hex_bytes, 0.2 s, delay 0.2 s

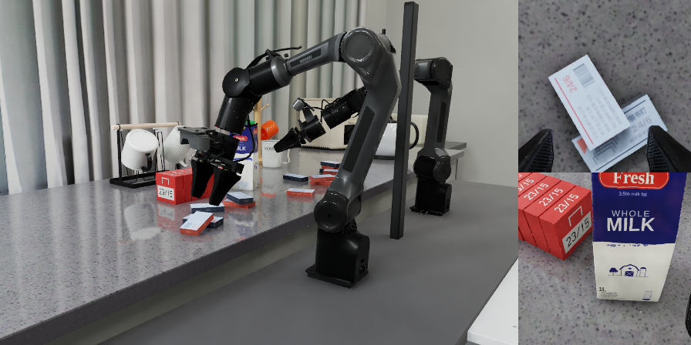R 62 132 1181, -85 50 13, 17 4 98, 100. L -104 192 836, -31 94 -15, -62 -8 78, 61. Camera 261, 0 17 98, 100 -1 0

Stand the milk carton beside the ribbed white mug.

8027F680280A7F17FE0007FC7FA7FD7FD815805672
